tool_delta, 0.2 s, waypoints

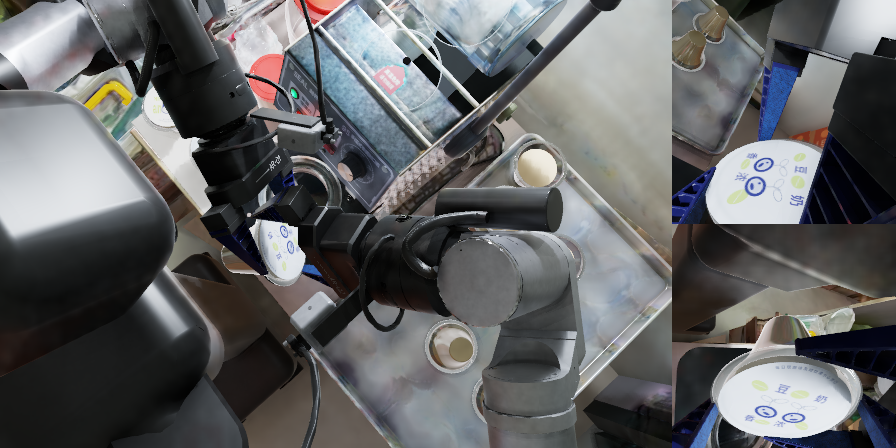R -65 592 75, -76 64 10, -49 -66 57, 97. L -66 590 75, 41 51 -76, -34 -69 -64, 94. Camera 951, 0 99 17, 100 0 0

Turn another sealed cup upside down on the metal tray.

R501500495500500500506 L500500500500500500497
